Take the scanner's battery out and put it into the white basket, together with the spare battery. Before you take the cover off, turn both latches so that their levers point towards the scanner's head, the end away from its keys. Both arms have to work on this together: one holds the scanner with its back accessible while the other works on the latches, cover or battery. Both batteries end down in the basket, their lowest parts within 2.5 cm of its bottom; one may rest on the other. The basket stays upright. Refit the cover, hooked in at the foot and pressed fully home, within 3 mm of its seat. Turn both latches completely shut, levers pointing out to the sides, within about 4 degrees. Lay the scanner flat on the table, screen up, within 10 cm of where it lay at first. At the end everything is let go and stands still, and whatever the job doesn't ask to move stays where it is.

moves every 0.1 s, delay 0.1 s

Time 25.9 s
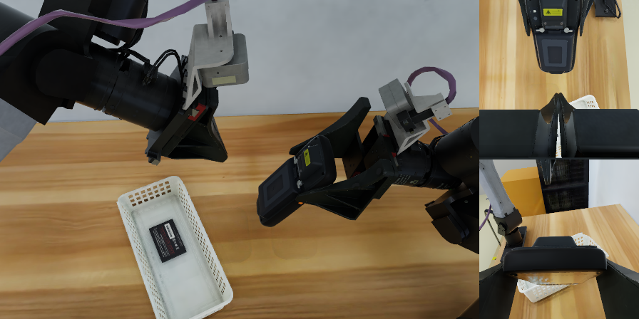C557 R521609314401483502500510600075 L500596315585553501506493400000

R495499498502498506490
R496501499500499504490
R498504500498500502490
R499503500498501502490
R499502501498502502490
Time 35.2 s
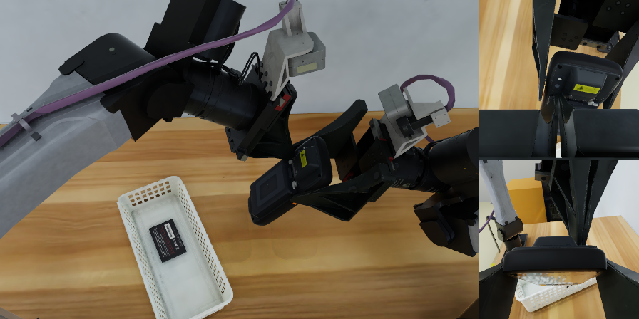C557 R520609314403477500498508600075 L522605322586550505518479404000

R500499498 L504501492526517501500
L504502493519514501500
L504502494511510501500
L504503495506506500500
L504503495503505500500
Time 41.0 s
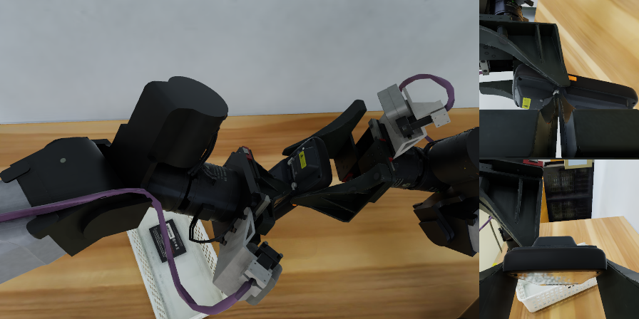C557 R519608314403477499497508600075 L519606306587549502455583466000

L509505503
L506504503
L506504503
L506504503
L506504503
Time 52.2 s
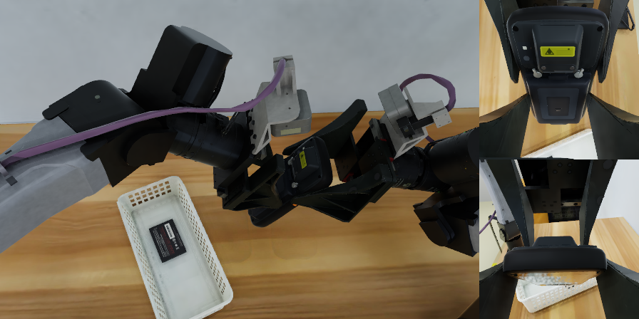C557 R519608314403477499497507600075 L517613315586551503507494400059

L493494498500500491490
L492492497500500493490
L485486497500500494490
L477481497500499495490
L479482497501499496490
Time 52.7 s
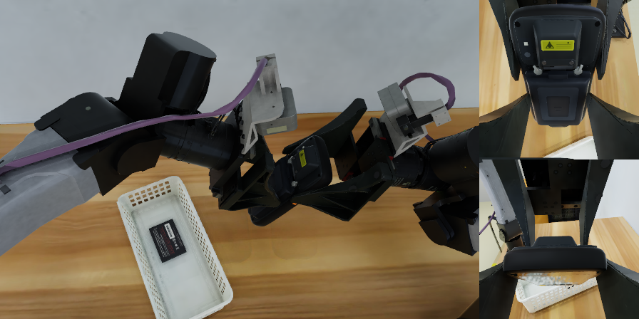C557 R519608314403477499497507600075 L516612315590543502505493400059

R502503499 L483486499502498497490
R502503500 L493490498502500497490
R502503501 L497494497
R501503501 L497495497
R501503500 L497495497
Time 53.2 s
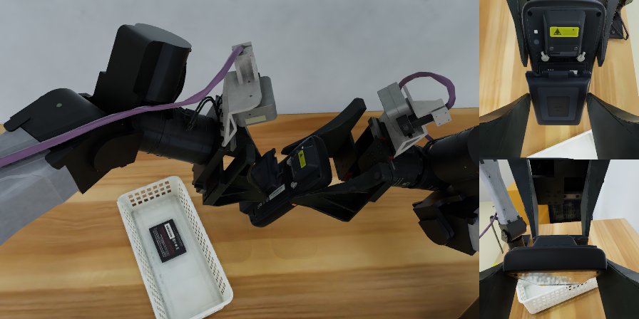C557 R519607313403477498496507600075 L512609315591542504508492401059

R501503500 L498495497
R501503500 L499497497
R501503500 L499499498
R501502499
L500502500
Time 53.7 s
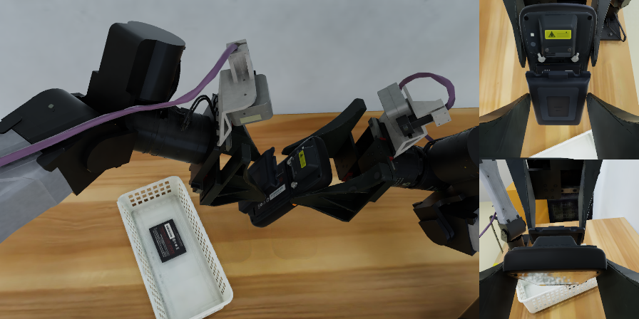C557 R519608313403477498496507600075 L511607315592540503506493400059

L500502500
hold
hold
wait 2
L485500502500499502490
L470500504499498505490
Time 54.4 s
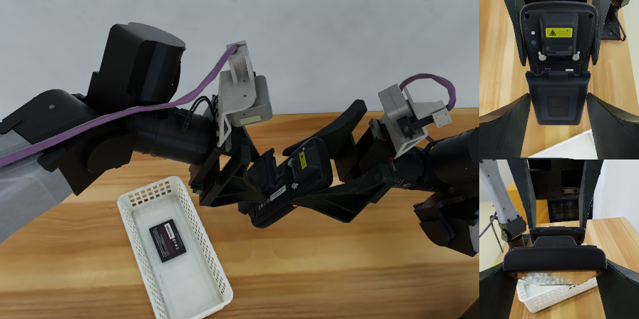C557 R519608313403477498496507600075 L510608315591541503507492401059

L470496505501498504490
L475497511504499504490
L475500514504499507490
L474506517503498509490
L474512522503497511490
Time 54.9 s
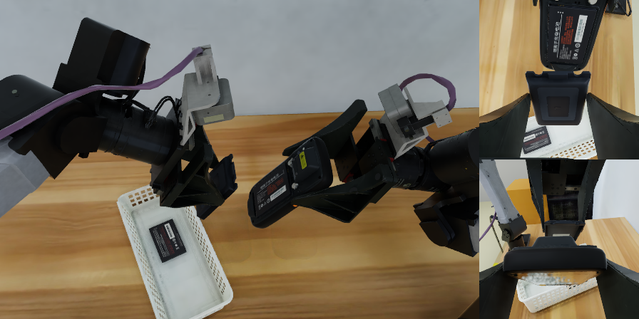C557 R519608313403477498496507600075 L497613316585552505514486402059

L472518525502496513490
L470519526502495514490
L469519526502495515490
L467519526502495516490
L468519526501495516490
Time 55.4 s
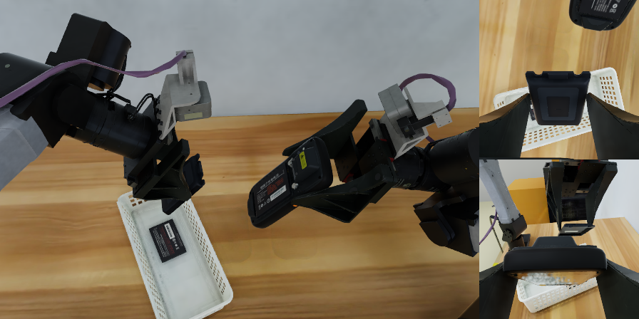C557 R519608313403477498496507600075 L484622322575566507522484404059

L467521526501495516490
L465522525500495517490
L465521524500495517490
L464522525500495517490
L463522525499495517490
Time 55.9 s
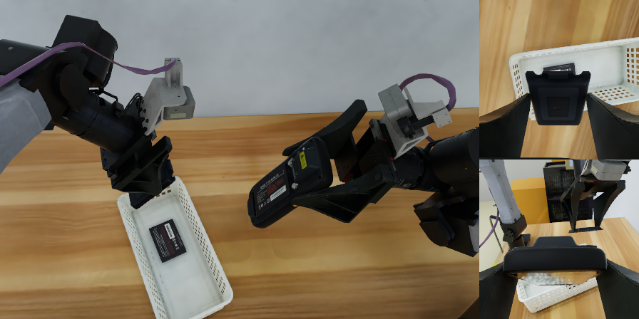C557 R519608313403477498496507600075 L472632329561579509532486406059

L464522523498495517490
L463522523498495518490
L462522523498495518490
L462521522498495518490
L461522522498495518490
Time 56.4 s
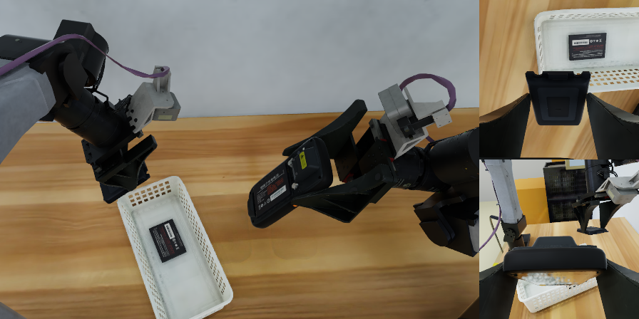C557 R519608313403477498496507600075 L459642336544590508541488410059

L460522522498494519490
L461522523498494519490
L461522524498494519490
L460523524498494519490
L459524524498494518490
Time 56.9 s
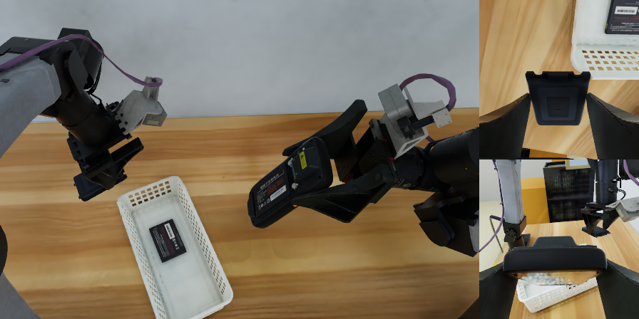C557 R519608313403477498496507600075 L445652342524597506550492414059

L463529521498495517490
L468533519498496515490
L473534514497497513490
L480526506496497510490
L486526500496498508490
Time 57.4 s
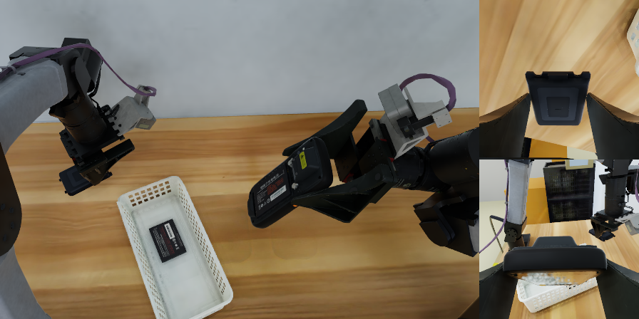C557 R519608313403477498496507600075 L435663349509599506555500417059

L491526500498499506490
L494527498497499504490
L495526496496499504490
L495518497496499504490
L495516498497499503490
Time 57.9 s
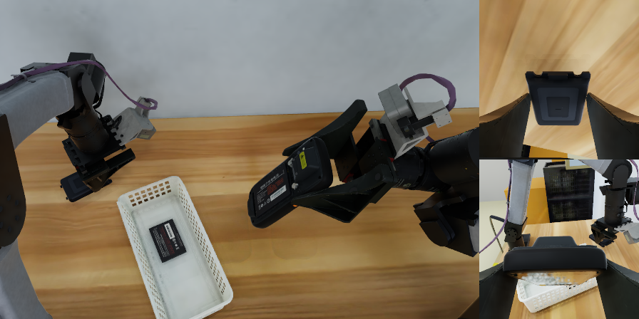C557 R519608313403477498496507600075 L433671350506600506556501417059

L496516499497499503490
L496517498497499503490
L496518497497499503490
L496517497497499503490
L496517497496499503490
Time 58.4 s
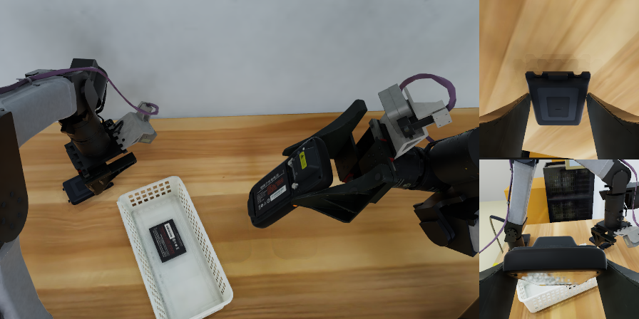C557 R519608313403477498496507600075 L433674350506600506556502417059

L496515497496499503490
L496512498497499503490
L496510498497499503490
L496509498498499503490
L496508498498499503490
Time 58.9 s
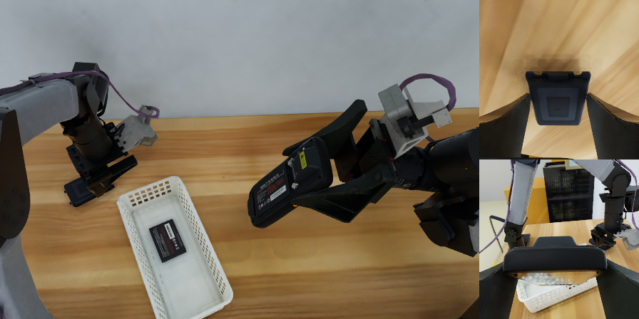C557 R519608313403477498496507600075 L433676350506600505556501417059

L496508497497499503490
L497506498497499503490
L498504499
hold
L500498501
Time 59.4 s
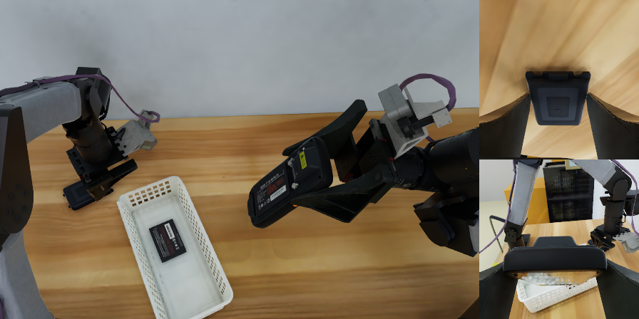C557 R519608313403477498496507600075 L432678349504600503556500417059

L501498502
L501498502
L501498503
L500498503
L500498503
L500498503
L500499502
hold
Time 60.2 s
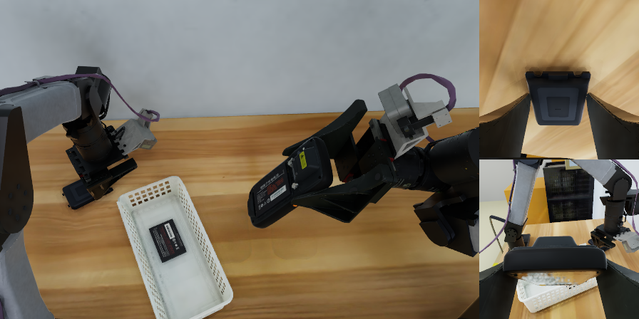C557 R519608313403477498496507600075 L432678350503600503557501418059

hold
hold
L501500500501501500516
L501500500501501500516
L500500499500501500514
hold
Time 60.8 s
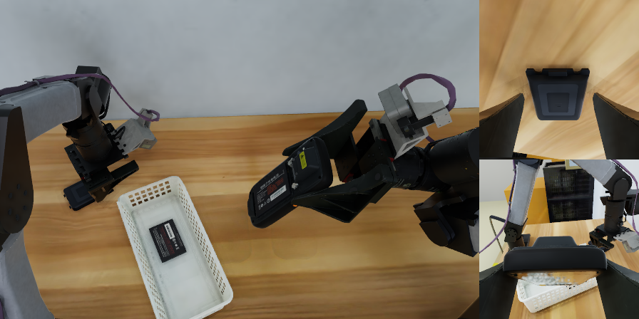C557 R519608313403477498496507600075 L432678350503600503557501418073

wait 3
L500492499
L500484499
L502461500501500499500
L505439505504501498500
L511425508508502495500
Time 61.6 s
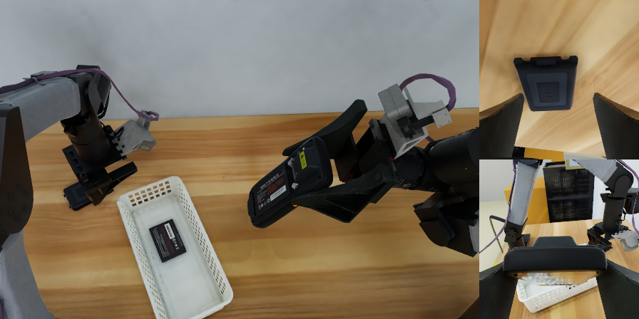C557 R519608313403477498496507600075 L432674346503600497556496418074

L518422508510503493500
L525426502509504490500
L530430499508505489500
L536434495510505486500
L541437492511506483500
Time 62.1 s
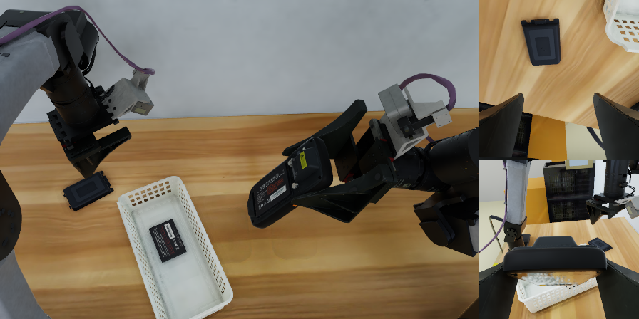C557 R519608313403477498496507600075 L437645346509600502553497415074

L549445486512508480500
L556451483513509477500
L556463480508509477496
L553471478504509478500
L550478478501507479500
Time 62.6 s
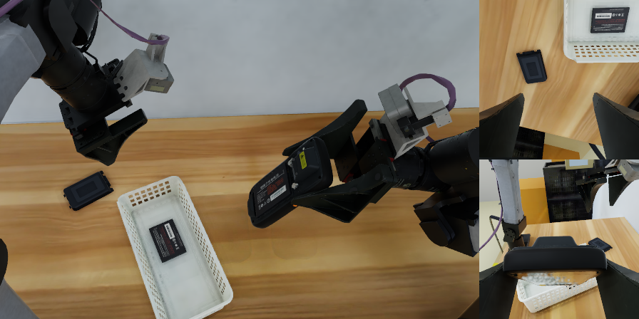C557 R519608313403477498496507600075 L454626340530594513542499409072

L537484484500505484500
L536484482500504484500
L539484481501505484500
L544483478501506482500
L546481475501507481500
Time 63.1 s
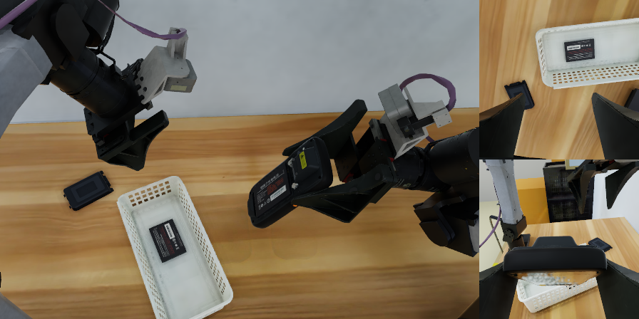C557 R519608313403477498496507600075 L468621334547588511533495406071

L546482474501507480500
L545483474500507481500
L544483472499507481494
L544482472499507481494
L542483471499507482500
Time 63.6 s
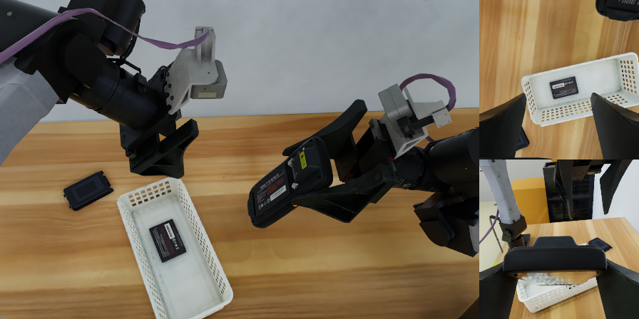C557 R519608313403477498496507600075 L485615328565575512522496403067

L542483471498507482500
L541485471497507483500
L538488472496507484500
L526492476495505489500
L522497480494503492500
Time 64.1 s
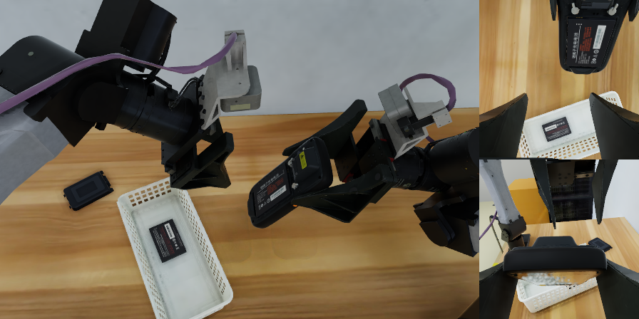C557 R519608313403477498496507600075 L501610321580560508512498401065

L521500485496502494500
L520502486496502495500
L516503488496502496500
L512502490496501497500
L510502491497501497500
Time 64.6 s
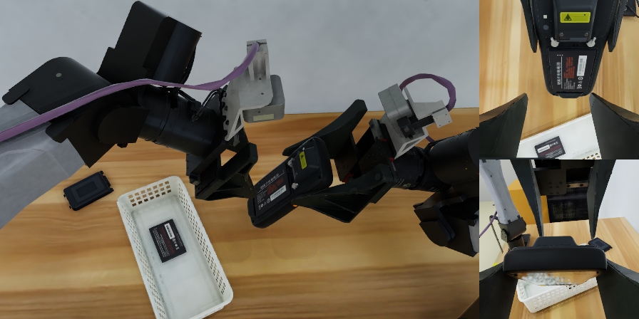C557 R519608313403477498496507600075 L509610317584555505509496400065

L510503492497501498500
L509504493497501498500
L509503494
L508505494
L506505495
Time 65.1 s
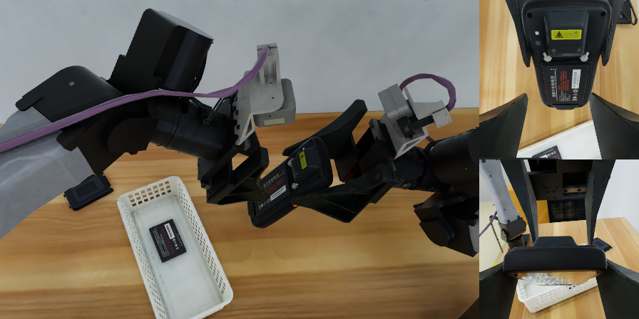C557 R519608313403477498496507600075 L513610316585552504507496400065

L503506496
L501505497
L501505498
L502505498
L501505498
L501504498
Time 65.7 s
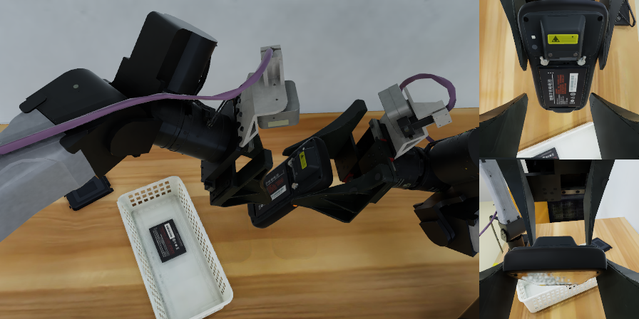C557 R519608313403477498496507600075 L513610315585552504507495400065

L501503498
L501501499
hold
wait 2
L504502499
L506503499500501499500
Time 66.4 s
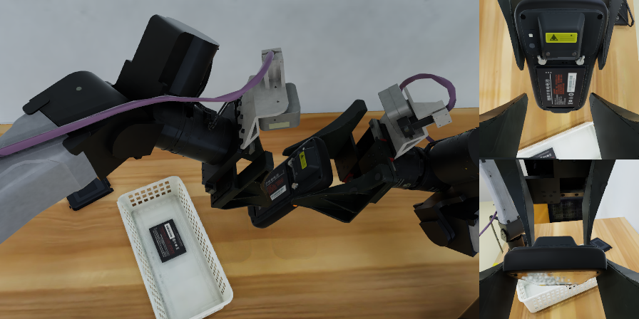C557 R519608313403477498496507600075 L514611315585552503507494400065

L507505498
L505505499
L505505499
L506505501
L505505501
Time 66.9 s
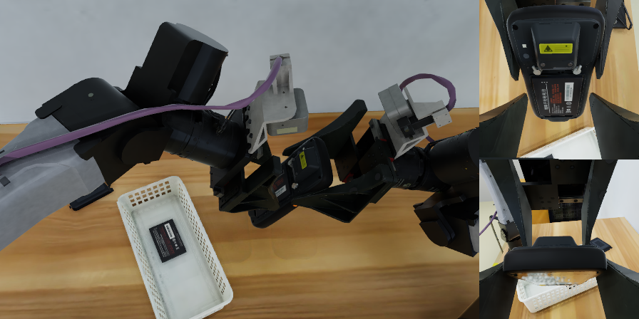C557 R519608313403477498496507600075 L517612314586551502506494400065

L502504501
L500502501
L500501502
L500501502
hold
hold
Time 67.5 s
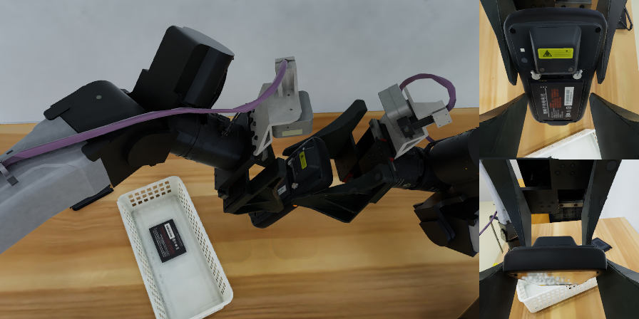C557 R519608313403477498496507600075 L518613314586551502506493400065

hold
hold
hold
hold
L500500500500500500460
L500500500500500500460
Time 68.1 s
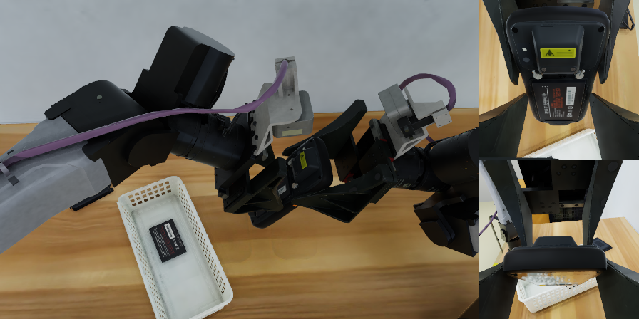C557 R519608313403477498496507600075 L517613314586552502507494400057

L500500500500500500460
L500500500500500500460
L500500500500500500460
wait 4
L496498500
L492496500
L485491500
L479486498
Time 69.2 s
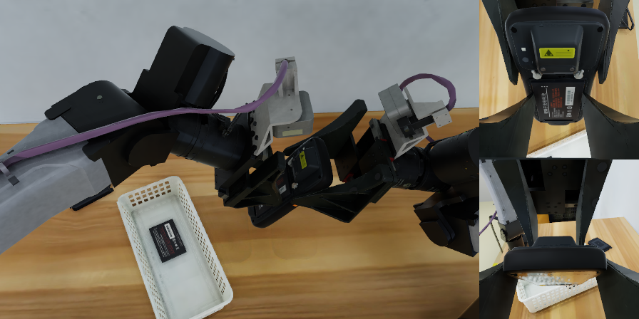C557 R519608313403477498496507600075 L517613314586552502506493400049

L481485500
R501500503 L484486502
R501500503 L486487503503499498490
R501500503 L487488503503498499490
R501500503 L488488502503498499490
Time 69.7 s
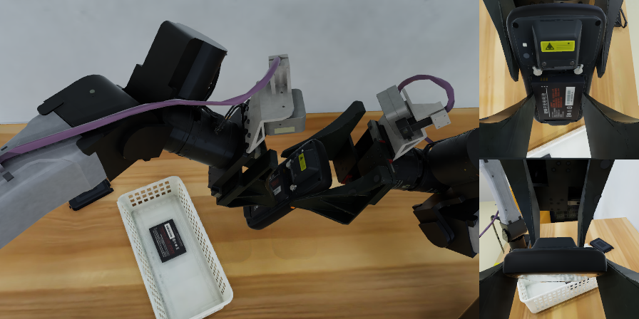C557 R519608312403477497496507600075 L516612314586551498504491400049

R501500503 L488489502503498499490
R501500502 L494490502503499499490
L501491500503501498490
L502493499
L503493499
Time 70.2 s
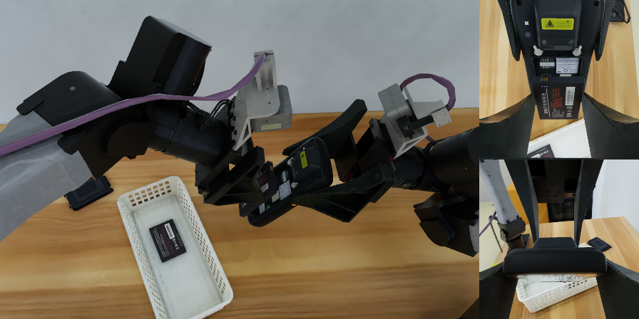C557 R519608313403477499497508600075 L512612314585553501507492401049

L503493499
L502495499
L502497499
L502499499
hold
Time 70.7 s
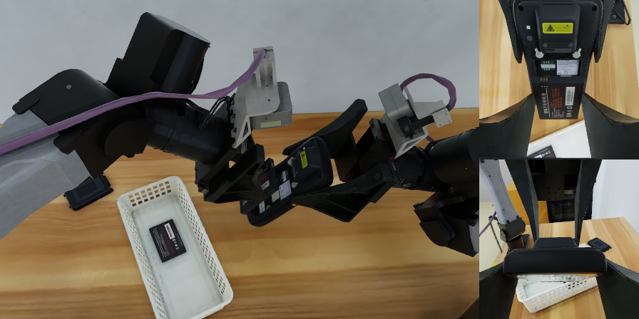C557 R519608313403477499497507600075 L512610315586552502507493400049

hold
L489499497501505502490
L476500495503509504490
L476507493506515506490
L482515494509520507490
L487521493510524507490
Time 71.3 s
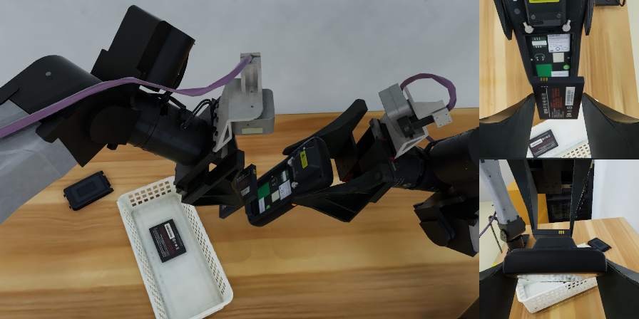C557 R519608313403477499497507600075 L505611312582558496499494400049

L488527496510525508490
L488530497510525509490
L488528498511525509490
L487528498511525509490
L486530498512525510490
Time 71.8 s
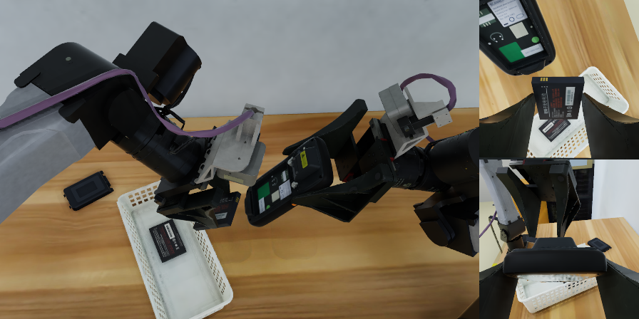C557 R519608313403477499497507600075 L498619307570568478469501405049

L485532497511525511490
L483533496510524512490
L482536494509525514490
L481539492508525515490
L478542490506524517490
